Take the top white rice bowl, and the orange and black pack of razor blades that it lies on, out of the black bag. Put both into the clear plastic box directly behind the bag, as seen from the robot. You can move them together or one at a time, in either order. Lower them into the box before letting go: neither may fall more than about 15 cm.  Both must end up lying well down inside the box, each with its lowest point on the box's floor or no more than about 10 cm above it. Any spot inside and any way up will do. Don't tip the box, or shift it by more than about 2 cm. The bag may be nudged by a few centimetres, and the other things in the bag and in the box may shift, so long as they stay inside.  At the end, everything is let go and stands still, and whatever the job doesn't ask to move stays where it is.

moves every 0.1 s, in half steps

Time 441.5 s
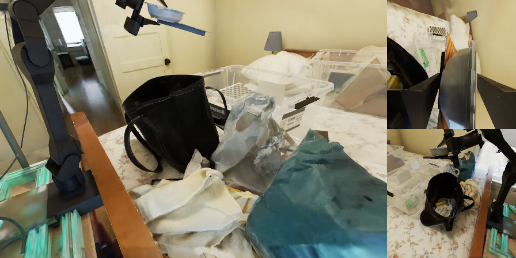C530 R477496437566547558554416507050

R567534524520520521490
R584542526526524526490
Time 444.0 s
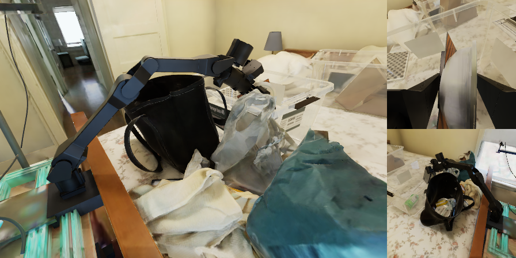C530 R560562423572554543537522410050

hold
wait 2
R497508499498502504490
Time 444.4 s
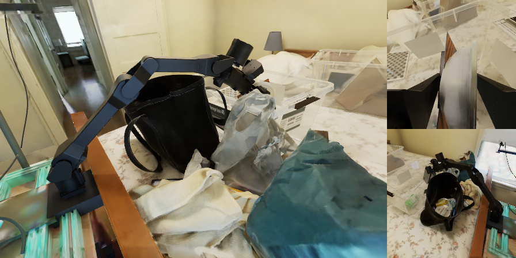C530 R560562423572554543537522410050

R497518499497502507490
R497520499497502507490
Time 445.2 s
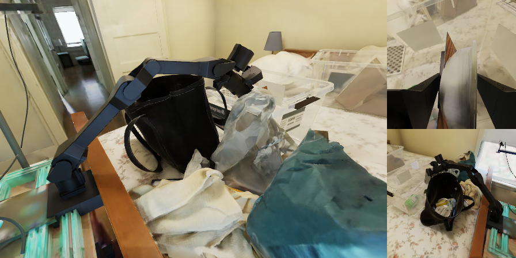C530 R558569422569560541535522409050

R500514500499502503490
R500512500499502503490
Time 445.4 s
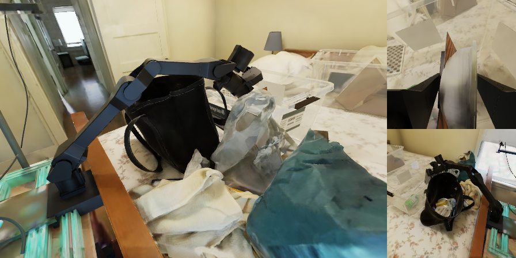C530 R558569422568561541535522409050

R497510499498500504490
R497510499
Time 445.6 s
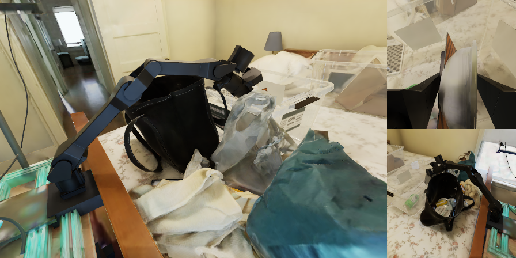C530 R558570422568562540534522409050

R497510502499500503490
R497514499499502506490
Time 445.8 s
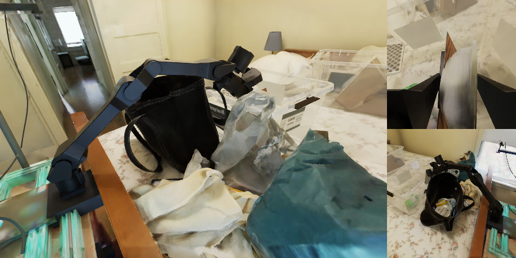C530 R558571422567562540534522409050

R497514499
R499512498500500504490
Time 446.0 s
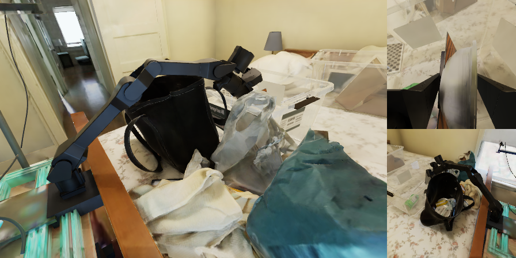C530 R558571422567563540534522409050

R497516499
R497514499499502506490
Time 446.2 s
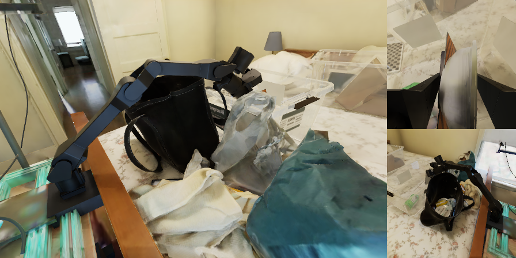C530 R558571422567563540534522409050

R499512498
R498510501
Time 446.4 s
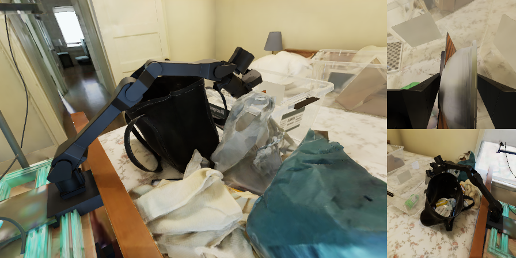C530 R557572422566564540534522408050

R498510501
R498508501
R499508498
R499508498
R498508501
R499510498
R499506498
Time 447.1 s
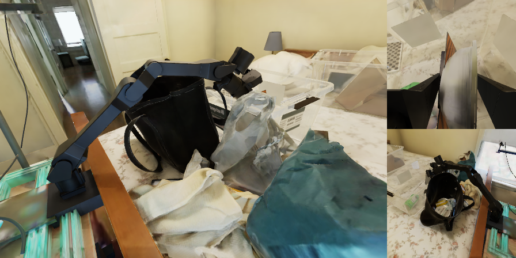C530 R558572422566564539534522408050

R499508498
R498506501
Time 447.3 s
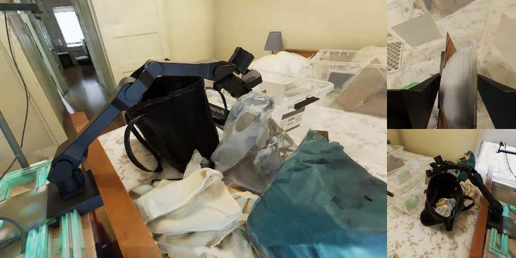C530 R558572422566564539534522408050

R500506500501500502514
R498506501500500500506
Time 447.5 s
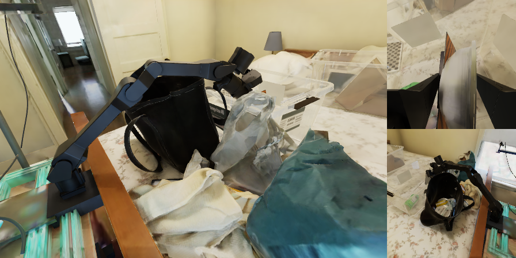C530 R558572422566564539533522408057

R500506500
R500506500498500501493
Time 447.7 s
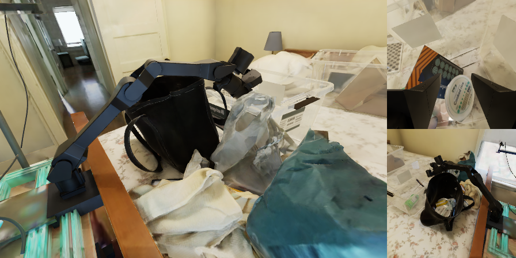C530 R558572422567563539533522408052

R499506498499500503506
R498506501
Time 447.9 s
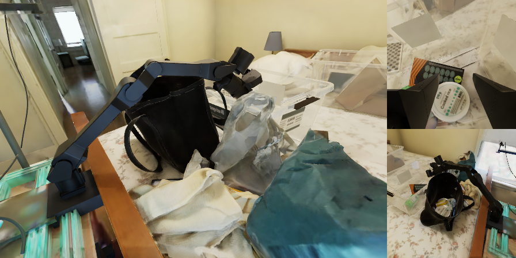C530 R558572422566564539533522408052

hold
R499504498
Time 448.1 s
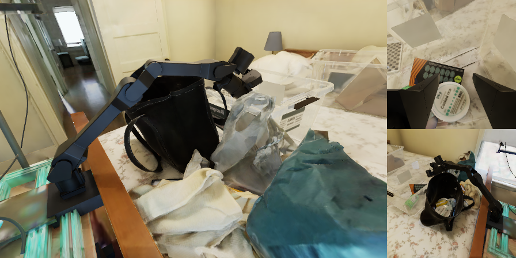C530 R558572422566564539533522408052

R499504498
R496478505497494492534
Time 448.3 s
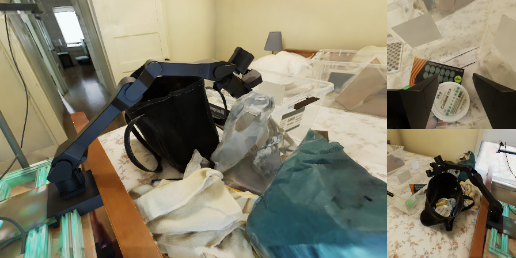C530 R557572422566563540534522408059

R495454510493490485534
R490430514490486480521
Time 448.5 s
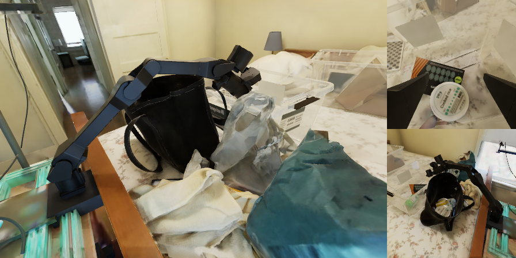C530 R557570423567563540536520409087

R486406516489484474500
R475400506488486472500
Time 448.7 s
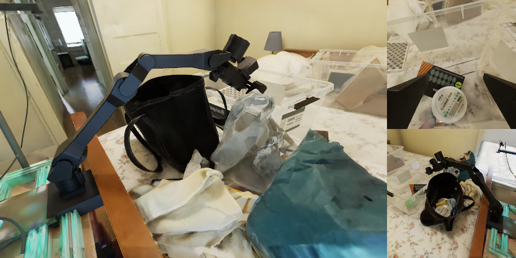C530 R555559425570557542544511411086

R469400496485488472500
R462408472489492474500
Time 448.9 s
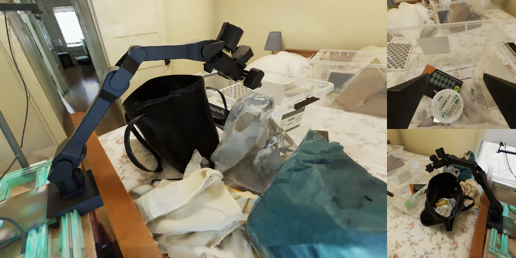C530 R552549424574553542549502413086

R457414454492494479500
R473452467497498488500
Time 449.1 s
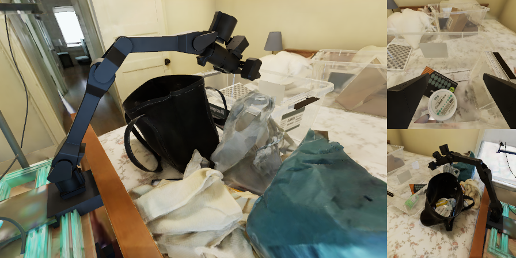C530 R549541419577549542549497413086

R490480492
hold
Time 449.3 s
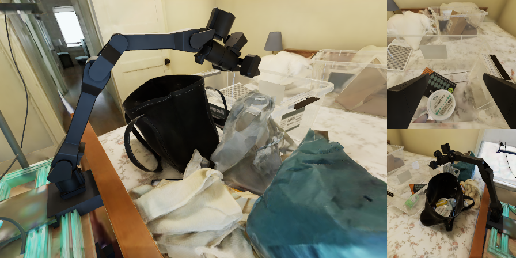C530 R548540419577548542550497413086

hold
R502496499
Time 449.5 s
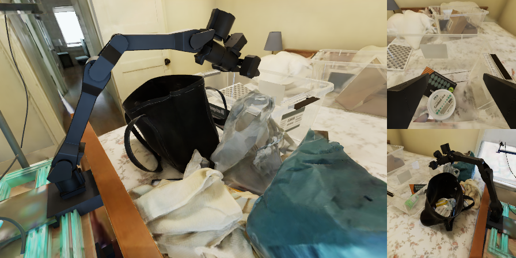C530 R548540419577548542550497413086

R502496499
hold
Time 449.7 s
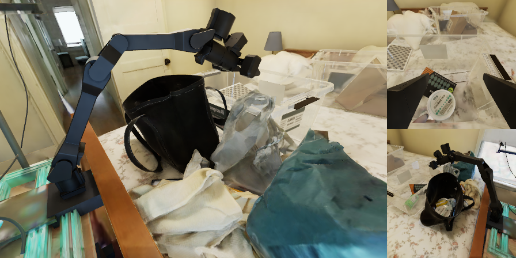C530 R548540419577548542550497413086

hold
hold
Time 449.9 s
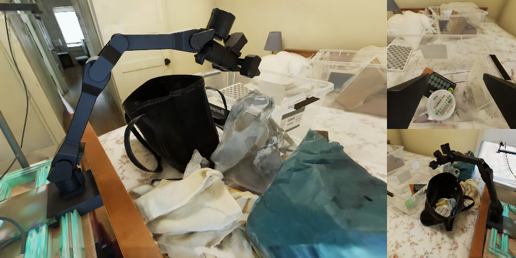C530 R548540419577548542550497413086

hold
hold
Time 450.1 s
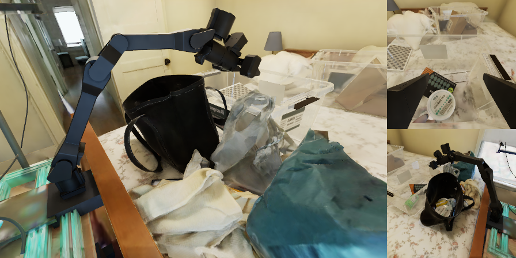C530 R548540419577548542550497413086

hold
hold
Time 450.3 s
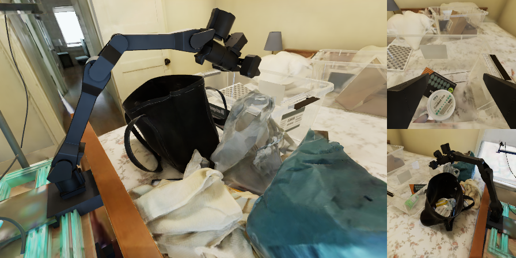C530 R548540419577548542550497413086

hold
hold
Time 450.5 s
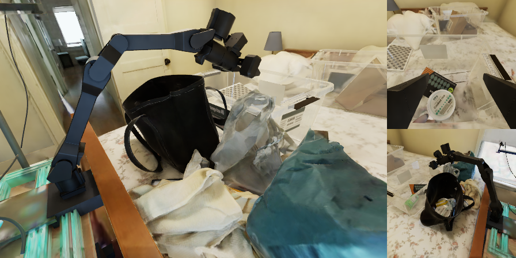C530 R548540419577548542550497413086

hold
hold
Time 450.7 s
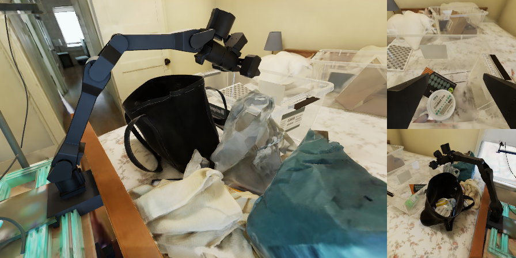C530 R548540419577548542550497413086

hold
hold
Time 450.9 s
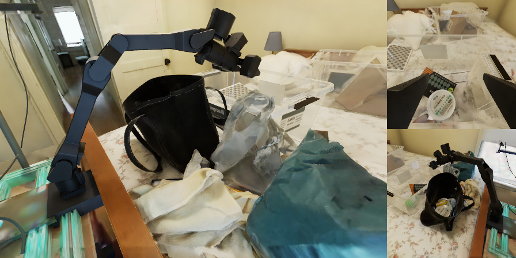C530 R548540419577548542550497413086

done
